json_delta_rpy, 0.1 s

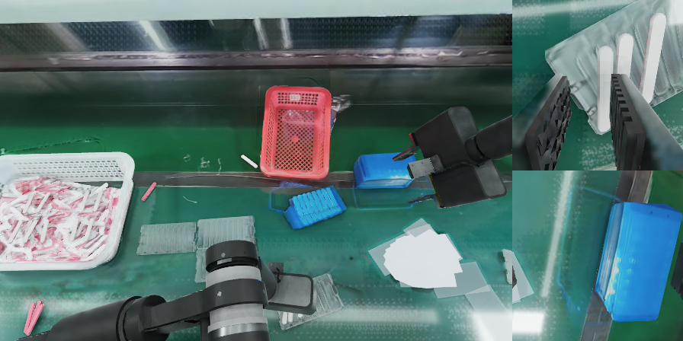R 524 -358 126, 21 27 -94, 93 22 28, 80. L 309 -106 31, -2 -21 -98, -12 -97 21, 20. Camera 229 -85 619, 53 4 -84, 2 -100 -4

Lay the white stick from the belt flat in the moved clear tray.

{"left": {"position": {"x": 2.9, "y": 1.5, "z": 0.0}, "grip": 0.24}}
